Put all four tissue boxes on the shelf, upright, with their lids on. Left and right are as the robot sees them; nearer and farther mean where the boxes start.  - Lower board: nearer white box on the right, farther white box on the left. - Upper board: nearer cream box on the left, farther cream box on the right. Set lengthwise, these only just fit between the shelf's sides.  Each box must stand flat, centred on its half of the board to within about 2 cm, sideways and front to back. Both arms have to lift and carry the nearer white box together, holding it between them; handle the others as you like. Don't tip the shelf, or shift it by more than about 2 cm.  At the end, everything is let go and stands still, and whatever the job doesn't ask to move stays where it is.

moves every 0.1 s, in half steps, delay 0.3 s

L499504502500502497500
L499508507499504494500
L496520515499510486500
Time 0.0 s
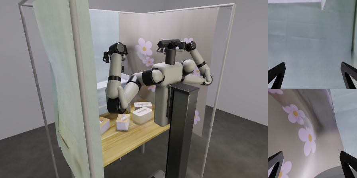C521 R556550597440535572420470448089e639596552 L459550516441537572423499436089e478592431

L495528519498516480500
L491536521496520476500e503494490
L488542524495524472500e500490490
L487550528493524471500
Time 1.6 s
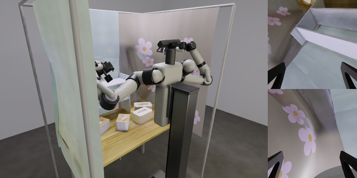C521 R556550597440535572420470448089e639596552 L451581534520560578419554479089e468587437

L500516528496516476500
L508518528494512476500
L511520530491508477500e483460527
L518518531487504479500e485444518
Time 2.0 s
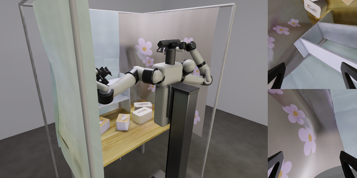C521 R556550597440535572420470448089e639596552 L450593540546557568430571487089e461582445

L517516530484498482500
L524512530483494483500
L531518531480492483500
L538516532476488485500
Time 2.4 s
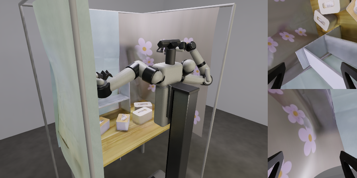C521 R556550597440535572420470448089e639596552 L455600545561553559445582484089e458577451

L540514533475484487500
L544512531475484487500
L543516530472484487500
L547520531472484487500
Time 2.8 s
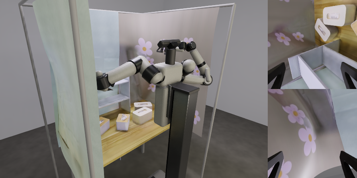C521 R556550597440535572420470448089e639596552 L465606551566553553459585467089e457568455

L548522532475482487500
L554526529478482489500
L558530524479480491500
L556534520478478492500
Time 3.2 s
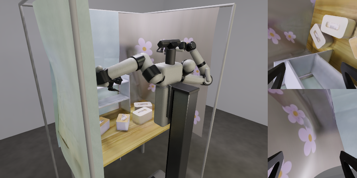C521 R556550597440535572420470448089e639596552 L474611556566557549473579445089e457563457

L554538516480476493500
L548542514481474497500
L549546512483472499500e502516488
L529526506491482498500e502516491
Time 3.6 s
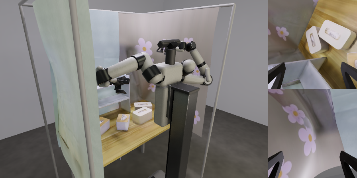C521 R556550597440535572420470448089e639596552 L486619562563560550488570430089e458563457

L530532501493482499494
L529546506489470504494
L536528504493482502500
L532528506495480503500
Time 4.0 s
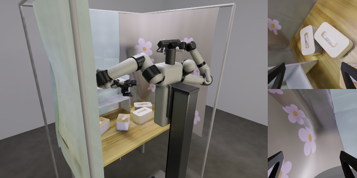C521 R556550597440535572420470448089e639596552 L496625564557564552500563422089e458565456

L534544510492470506500
L543528505494482501500
L539528506494482501494e498522527
L536542509492472506494e500532541
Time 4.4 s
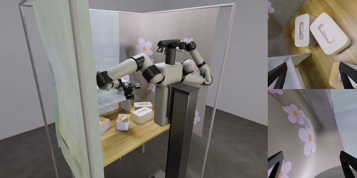C521 R556550597440535572420470448089e639596552 L499635565541571557514557419083e459568457

L534524510495482503500
L535520514497482503500
L538540511492472506500
L545532506494480501500
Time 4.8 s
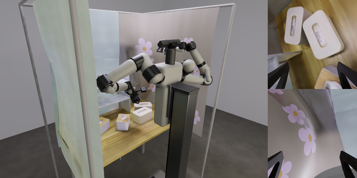C521 R556550597440535572420470448089e639596552 L508645565531576557526551418077e459575462

L545528509494482501494e513550553
L535542508492472506494e523566566
L536530509493480502500
L539528506494482501500
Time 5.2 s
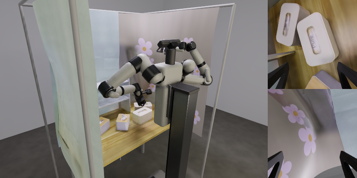C521 R556550597440535572420470448089e639596552 L515652566520580557538547420076e461586470

L529538503492478504500
L534538502493480502500
L527520502496488499500
L517516501496490502495
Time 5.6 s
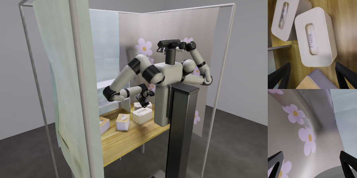C521 R556550597440535572420470448089e639596552 L519658568507583555548546425071e465597480

L512520502495488503495
L513518503496488502500
L512514502497490500500
L506510502499492502500
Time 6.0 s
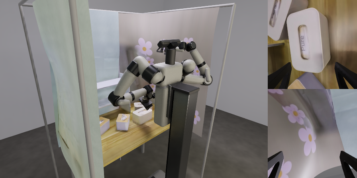C521 R556550597440535572420470448089e639596552 L524663567502585552554543428069e471606484

L502508504500492503500
L502510504497492503500
L502510504497492503500e514510514
L502508504499492502500
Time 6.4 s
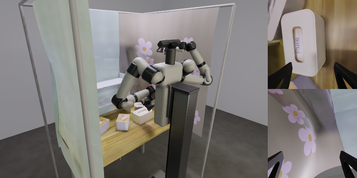C521 R556550597440535572420470448089e639596552 L528666567499587550558541430067e476612487

L499504502
L496502502
L492500504
L492500501
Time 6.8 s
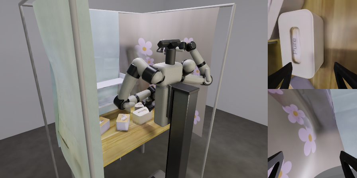C521 R556550597440535572420470448089e639596552 L530668568496587548561540431067e479614489

L492500501
L492500501
L492500501
L492500501
L494500501
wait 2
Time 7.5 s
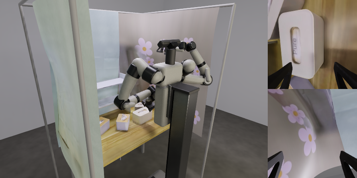C521 R556550597440535572420470448089e639596552 L529668568496587548561541432067e479615489

hold
L498510506
L495518512
L495536525
L498550537501498498500
L498554537
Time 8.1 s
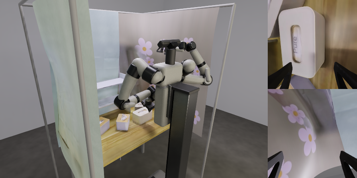C521 R556550597440535572420470448089e639596552 L528670568494588548561541432067e480615489

L502550535
L506538531
L504532524
L508522515
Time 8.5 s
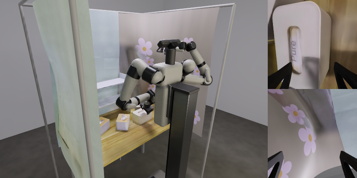C521 R556550597440535572420470448089e639596552 L525680575492587548562542434067e483617491

L507516511
L508506506500500497494
L508500506500500497494
L507498504501502498488
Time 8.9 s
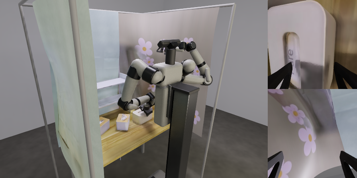C521 R556550597440535572420470448089e639596552 L525686578492587548562542434067e485619493

L504500501500502500488
L504500501500502500488
L504500501498502499488
L504500501498502499488
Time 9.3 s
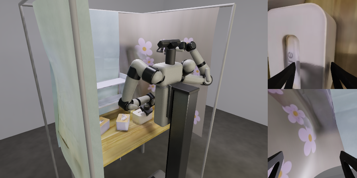C521 R556550597440535572420470448089e639596552 L525686579492587548563542434053e486619494

L504502498498502499488
L504504498498502499494
L504504498498502499494
L504498498498502499494
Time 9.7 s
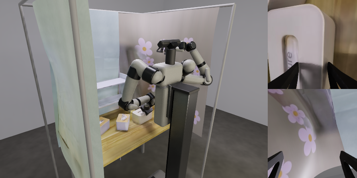C521 R556550597440535572420470448089e639596552 L526686580492587549563542434045e486619494

L504492498498502499504
L507476498
L507462498
L506448505
L505450504
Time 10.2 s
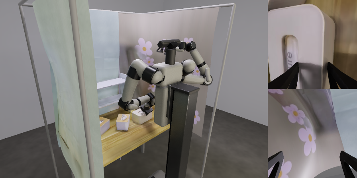C521 R556550597440535572420470448089e639596552 L526686579492587548563542434045e486619494

L506462502
L506474502
L506488499
L507492501
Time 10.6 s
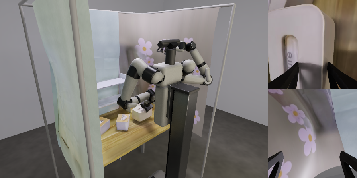C521 R556550597440535572420470448089e639596552 L526678580492587548563542434045e484617495

L507492501
L507492501
L507492501
L507492501
L507492501
L504496501
hold
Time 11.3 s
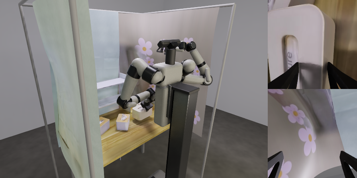C521 R556550597440535572420470448089e639596552 L526676580493587548563542434045e483616495

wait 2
L494492498
L485484496
L465466492
L452456486500502500500
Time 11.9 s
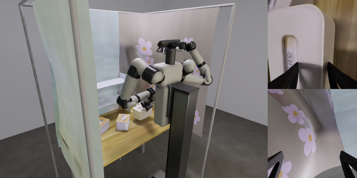C521 R556550597440535572420470448089e639596552 L526675580493587548562541434045e482615495

Re491508511 L457466493
Re490510512 L451466493
L451458488502502501500
L444444490
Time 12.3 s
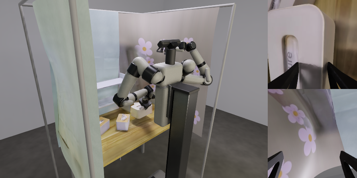C521 R556549597440535572420469449089e638596552 L521669576495588548562540432045e477611492

L455470494
L460470495502502501500
L458458491e465442476
L441442490502502501500
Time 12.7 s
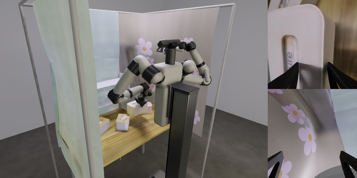C521 R556549597440535572420469449089e637597554 L512662574495588548561541432045e469602488

L450460500503500505500
L457464498
L459458490503504500500
L442446488
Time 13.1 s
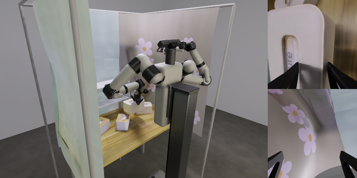C521 R556549597440535572420469449089e637597554 L504654571496588547559540430045e463592483

L451464496
L458464494502500501500e489442475
L459458490501504498500e490428465
L436442489
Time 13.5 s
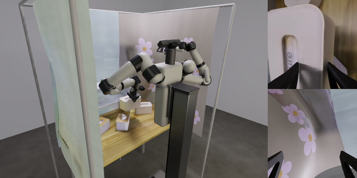C521 R556549597440535572420469449089e637597554 L495647569496587548558541430045e459582476

L451462493
L462464492502502501500
L463456488
L443440487e510418459
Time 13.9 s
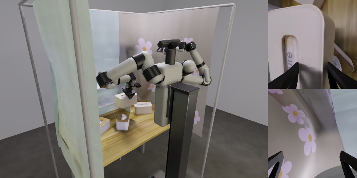C521 R556549597440535572420469449089e637597554 L489640567498587549557541429045e458572471

L453460494503498505500e511436478
L457458495503498505500
L452452489
L444444480
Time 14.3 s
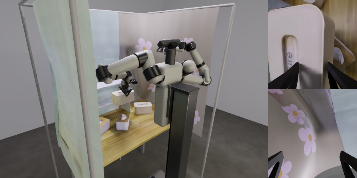C521 R556549597440535572420469449089e637597554 L481630564500588548556540428045e459560463

L461456494
L469456490e522452477
L470448483500498500500e530444470
L450428482502494504500
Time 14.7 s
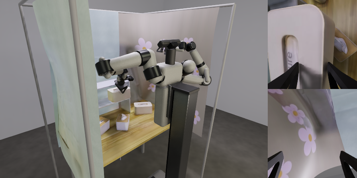C521 R556549597440535572420469449089e637597554 L473623561498587548557541428045e461550457

L452452492505494507500
L462456489503496503500
L463448485500496500500
L453436487502494504500
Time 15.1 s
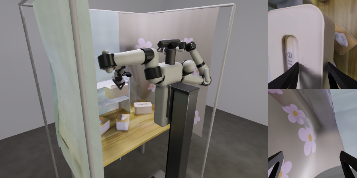C521 R556549597440535572420469449089e637597554 L468613557498587549557541429045e466541451

L440438494503492505500
L437446497502492501500e520474488
L454464499e517480496
L453468513
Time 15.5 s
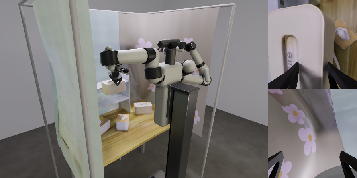C521 R556549597440535572420469449089e637597554 L463604555497588548558541430045e470537447

L454478527
L432484538
L431492542
L462500531
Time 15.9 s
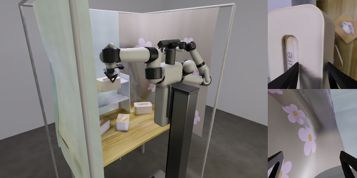C521 R556549597440535572420469449089e637597554 L454598555496588548561540431045e472534447

L462500531
L447496539
L452494530
L459498528
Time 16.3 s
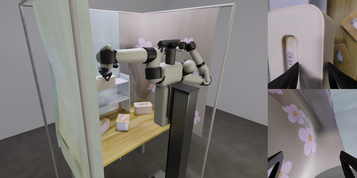C521 R556549597440535572420469449089e637597554 L444598561496588548561540432045e467537453

L451498540
L453494531e478528526
L464500525e483528520
L465508526
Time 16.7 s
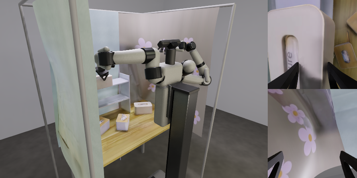C521 R556549597440535572420469449089e637597554 L435598567496588548561540432045e464540458

L466516522
L479514513
L486514507
L489512504
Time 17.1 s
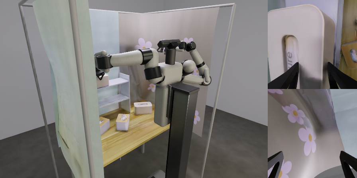C521 R556549597440535572420469449089e637597554 L428599572496588548561540432045e461545464

R498506496496498502500 L490508502502498501521
R498510493493496502500 L492508501502498501521
R493522486483494504500 L493506499502498501513
R491534480475490505500 L493502499
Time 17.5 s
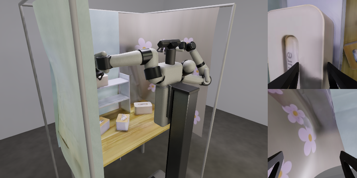C521 R556549597440535572420469448089e637597553 L427600573495587548560541431048e460546465

R489546475468488507500 L492492494
R488550474464486509500 L496482489
R487552471462486508500 L505470473
R486550470463486511500 L510460456
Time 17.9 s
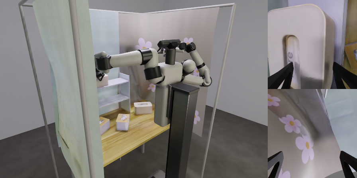C521 R554553593436540565424463447089e638599552 L426600574495587549560542432063e460546465

R486544473467486509500 L522464445
R491538477470488509500 L533484439
R491530480475490508500 L533492442
R488536477472488508500 L526504441503498497500e527488442
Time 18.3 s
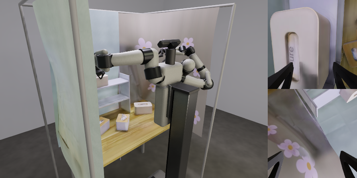C521 R551565587427552544432445452089e639603545 L429594569494586550559543432063e462542460

R486540473470486509500 L525514438505500497500e530490439
R493530481476492506500 L514522452
R493528481478492505500 L505548460504502493500
R491532477474488507500e497516482 L501558470509508492500
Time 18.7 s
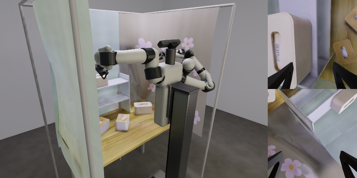C521 R549572582421555527439433458089e639605540 L438592558496586551558543431063e468537449

R491532477475490508500e497516482 L503566468508506491500
R491528482479492506500 L493566471508504491500
R490532481478490508500 L489568475509506492500
R488536480477488509500 L483578470509506492500
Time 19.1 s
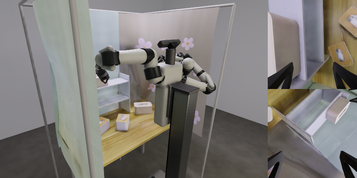C521 R547578578418555512444424467089e640607536 L441600551502584555557544430063e471537443

R493526489486494504500 L488554477505502494500
R491528492487496503500 L488550477505502494500
R485536490484492507500 L488558480509508495500
R482550487479490506500 L485574472509506492500
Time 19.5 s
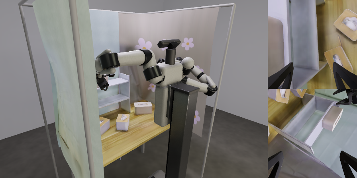C521 R546583574414551499451417474089e641608533 L441611548510579560555545430063e470540442

R488532493487494503500 L491556477504502493500
R487534494489492507500 L502552486506504492500
R480548493485490511500 L500560487514506493500
R478552495484492510500 L494572479511504493500
